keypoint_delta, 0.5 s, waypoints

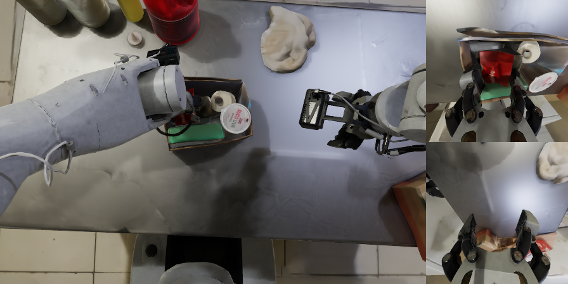R 277 648 99, -16 99 4, 25 0 97, 91. L -52 750 151, 14 98 10, 98 -16 13, 56. Camera 861, 2 100 9, 100 -2 0

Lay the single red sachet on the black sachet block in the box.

L500515500460507495538494506
